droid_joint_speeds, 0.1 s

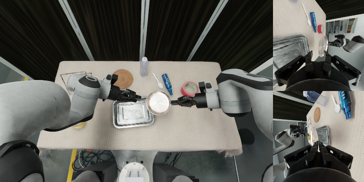R joints -23 7 5 -142 61 108 -104, 425 -191 162, 4 87 -50, -1 -50 -87, 5. L joints 2 9 -9 -141 -77 117 10, 435 14 168, -4 -88 -47, -2 -47 88, 44. Camera 187 3 858, 39 2 -92, 5 -100 0

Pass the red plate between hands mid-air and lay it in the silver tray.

[0.01, 0.00, -0.01, 0.01, 0.00, 0.00, 0.01, 1.00, 0.00, 0.00, 0.00, 0.00, 0.00, 0.00, 0.00, 0.48]
